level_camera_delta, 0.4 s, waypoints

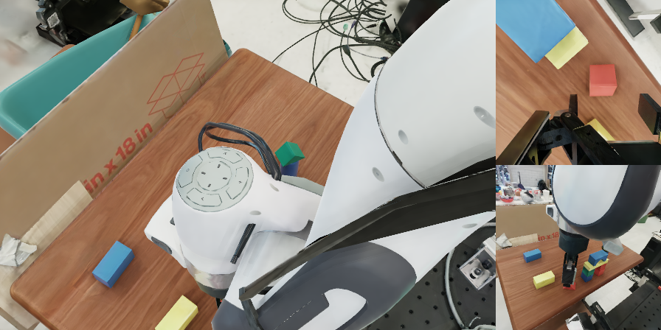R -28 787 249, 0 100 0, 24 0 -97, 63. Camera 836, 0 86 51, 100 0 0

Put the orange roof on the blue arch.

R499530501500499500499
